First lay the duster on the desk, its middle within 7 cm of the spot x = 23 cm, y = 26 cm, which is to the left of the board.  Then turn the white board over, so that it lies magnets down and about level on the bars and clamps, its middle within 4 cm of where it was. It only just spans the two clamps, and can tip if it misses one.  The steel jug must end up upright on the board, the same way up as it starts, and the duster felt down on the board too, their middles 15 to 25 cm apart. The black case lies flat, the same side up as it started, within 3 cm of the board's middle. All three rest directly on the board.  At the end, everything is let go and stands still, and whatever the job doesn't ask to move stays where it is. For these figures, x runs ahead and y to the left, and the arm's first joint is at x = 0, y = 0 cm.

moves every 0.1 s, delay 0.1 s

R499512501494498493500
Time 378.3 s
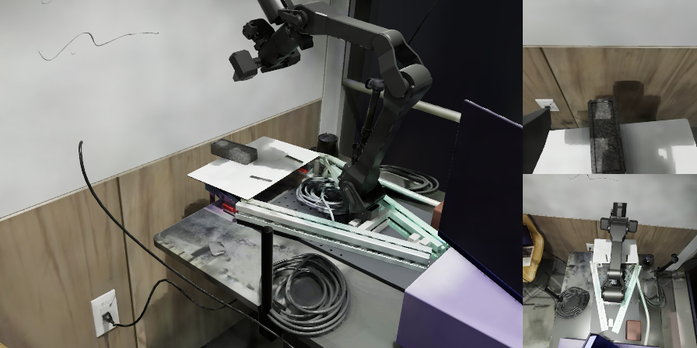C529 R491603559448567553571500570087

R497524501488496486500
R496536502482494479500
R495542502478492475500
R496537501480492478500
R497531501483494482500
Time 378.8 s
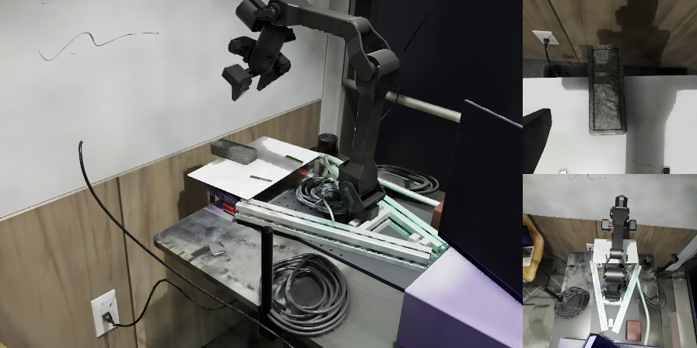C529 R490618559469591528565499576086

R498515501492497491500
R499504500497499497500
hold
hold
hold
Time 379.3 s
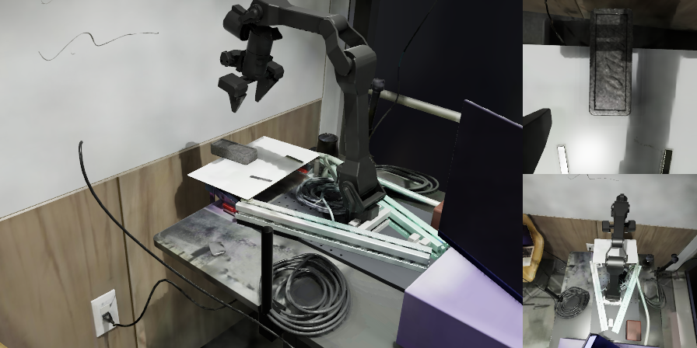C529 R490623559479597516562500579086

hold
R496511502498500497500
R493522503496500494500
R488537505492500490490
R485545507490501488490
R484548506489501488500
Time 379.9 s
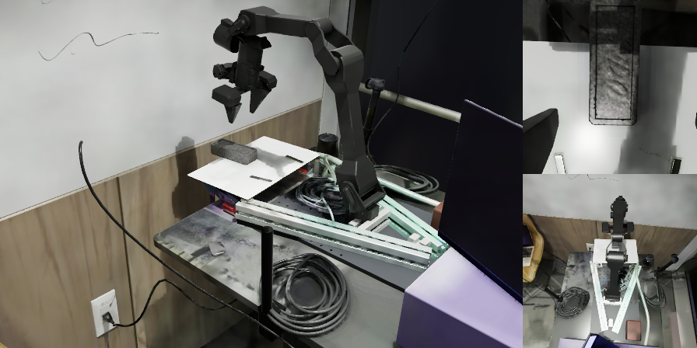C529 R486634561489599508562501579076

R485545506490501488500
R490536505493501492500
R494529502496500496500
R498525502
R499525501
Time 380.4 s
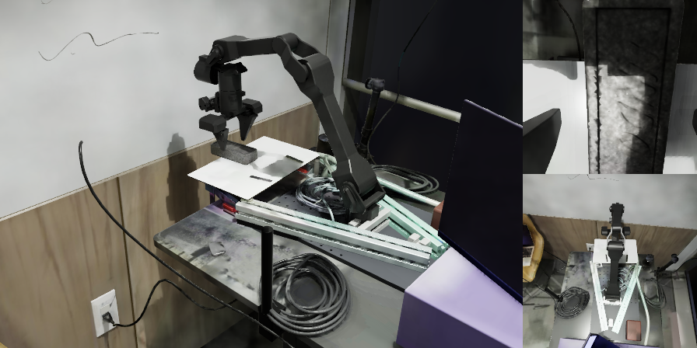C529 R481653563503600496563501578075

R500514500
R500504500
hold
hold
hold
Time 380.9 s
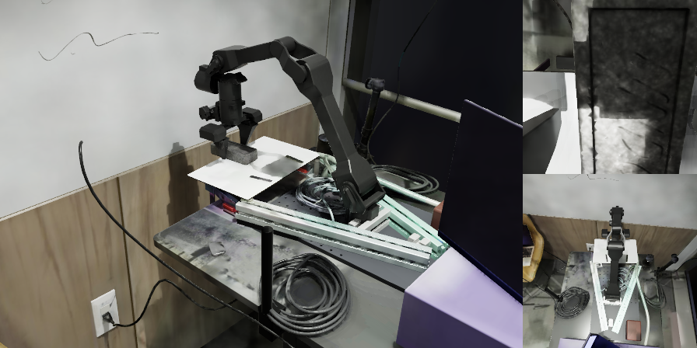C529 R481658563503600495563501578075

hold
R500500500500500500460
R500500501500500500460
R500499501501500500473
R500500500500500500489
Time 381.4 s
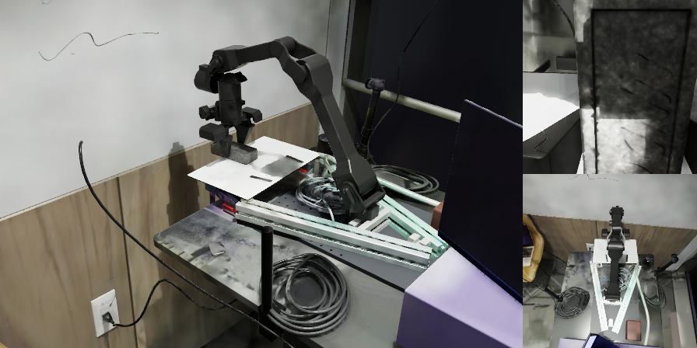C529 R481658563503600496563501578046

R501500501500501500490
R501500501500500500490
R499489495500502500490
R498477487500503500490
R491478468500513500490
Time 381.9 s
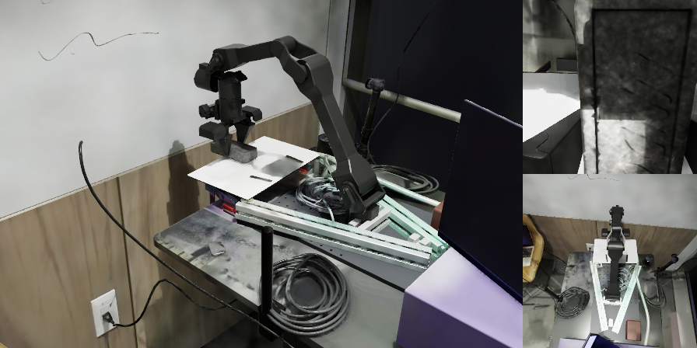C529 R481655562503600496564501577045

R487486451500523500490
R483496440500530500490
R483499438500532501490
R483501437500533501490
R482500437500532501490
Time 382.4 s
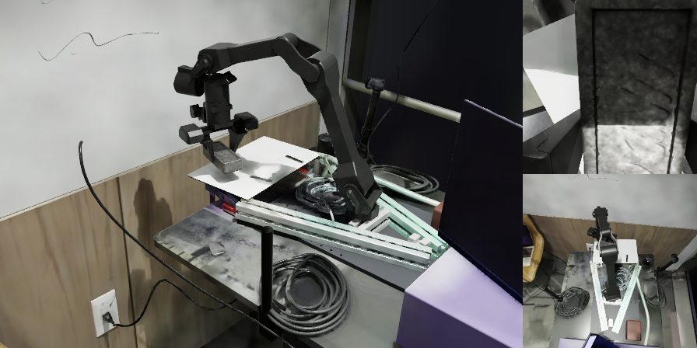C529 R474650536502600497590499544045

R482501436499532500490
R483500437500532500490
R483504439500531500490
R484507441500530501490
R488523459499520500490
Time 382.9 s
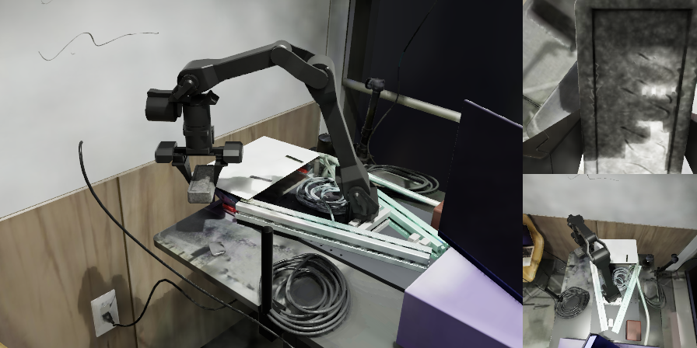C529 R465651505502600499599498490045

R492536476499511500490
R497542490500503499490
R497540495
R498528498
R499518500
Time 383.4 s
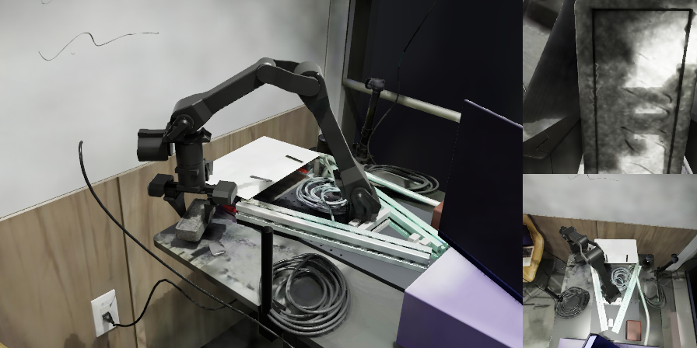C529 R462667495501600500597499476045

R501507500500501500532
R501503500500500500532
R500500500500500500523
hold
hold
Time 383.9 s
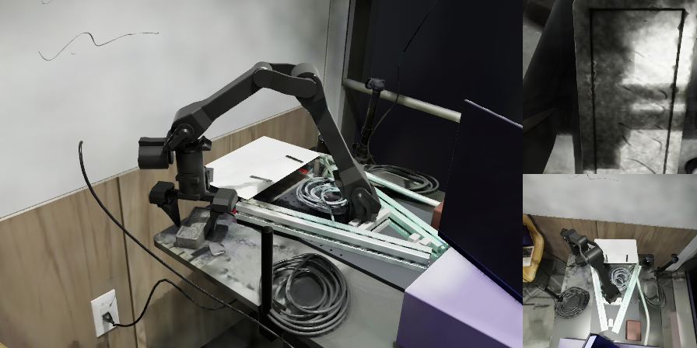C529 R462670495502600500597498476077

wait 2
R500484499
R501468499
R504455512500503500500
R507451523499505499500
R511464545499509498510
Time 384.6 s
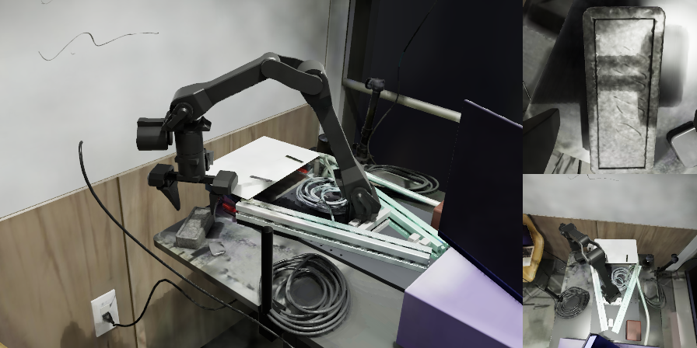C529 R463657498502600500597498474077

R514480557498511497510
R515490565498512497505
R515490564499512497500
R515490564499513497500
R516492565498513496500
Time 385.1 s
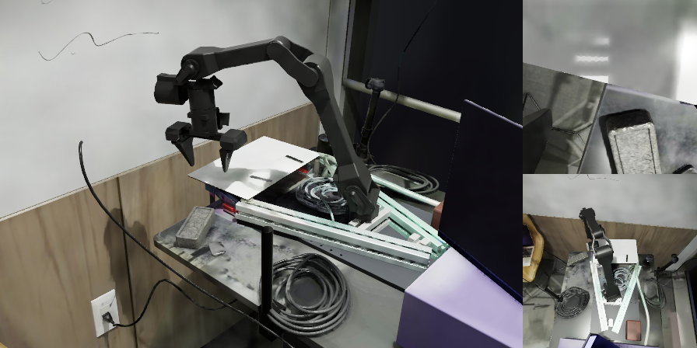C529 R469647527505600496589494455086

R517498563498513497500
R519504563499513497500
R517508551499511497500
R515509540499508497500
R508505520499504499500
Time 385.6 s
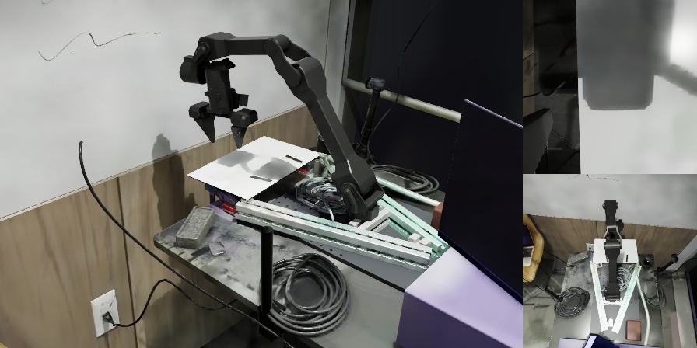C529 R477648556509599492577488437086

R503502506
hold
hold
hold
hold
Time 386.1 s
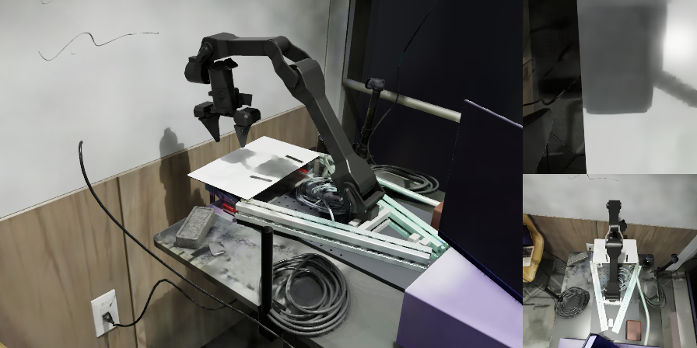C529 R479649559510599491576486436086

R503512498497500496500
R505524496495500493500
R506527495494500493500
R505522495495500494500
R506517495496500495500
R506513495496500496500
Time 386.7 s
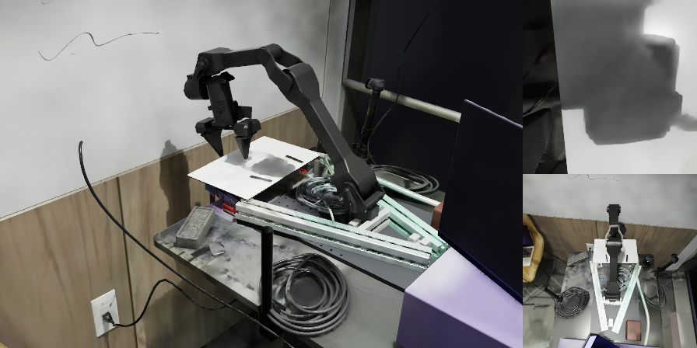C529 R481659557519597484574475437086

R504508497498500498460
R501503499499500499460
R498499502500500500460
R496496504502500502460
R494495505503500503460
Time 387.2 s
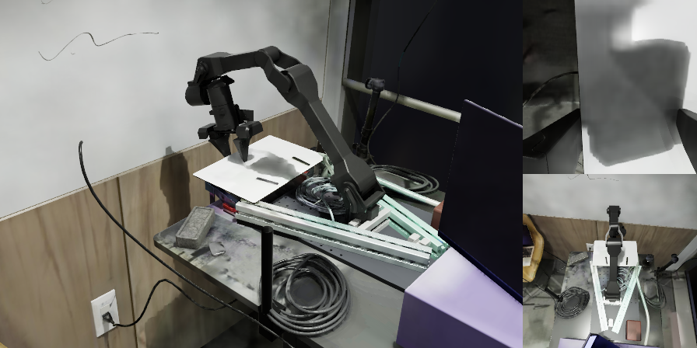C529 R483660555523595480573470439047

R494493505503500503460
R495487505504500505460
R497482503504500505460
R501473500505500507460
R502465498507500508462
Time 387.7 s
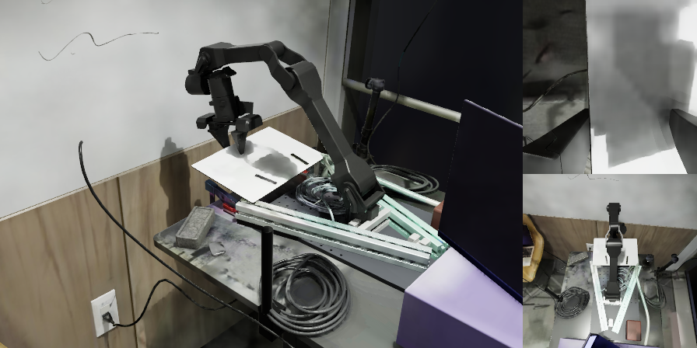C529 R482653557517598486575478437038

R510457492508500509465
R515453487508500510471
R522455482508500510475
R526458479507500509480
R528463476506500508483
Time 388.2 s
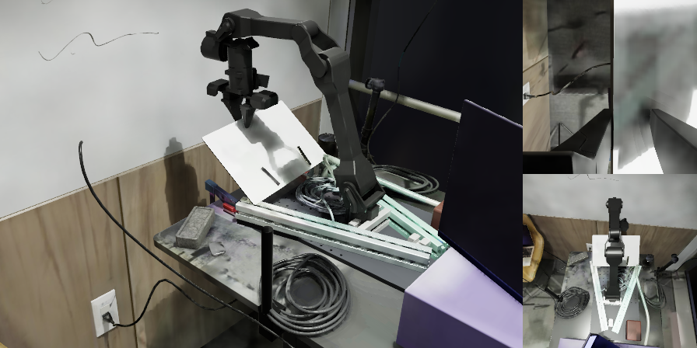C529 R489631551501600499576499435017

R529467476506500507485
R527468477507500509488
R525467478509500510490
R514468483510501511491
R506470488510502512492
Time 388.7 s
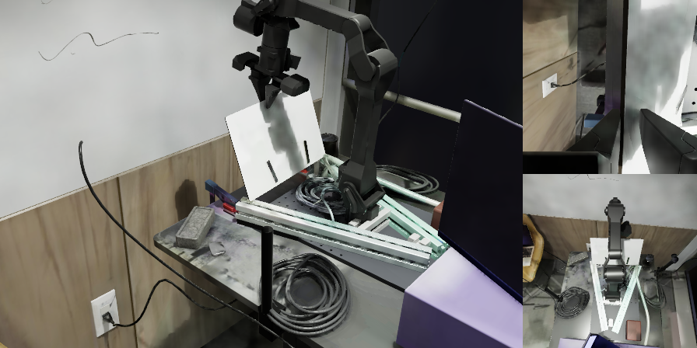C529 R502612539483598514575522437003

R501483494505502507500
R501494498502501503500
hold
hold
hold
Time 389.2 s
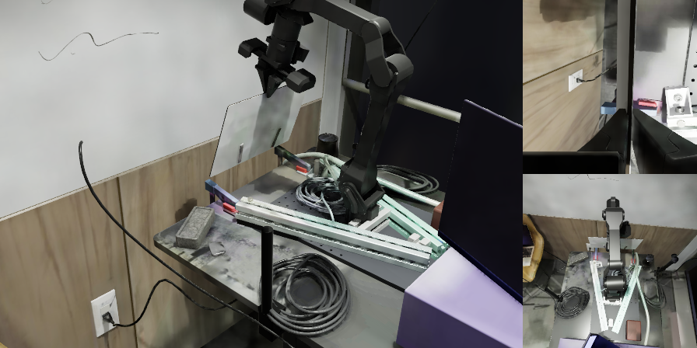C529 R502608537477595519571530437001

hold
R503510497506500506507
R506520493512501512500
R509528489518502518500
R510531487521503521500
R512533486514502514500
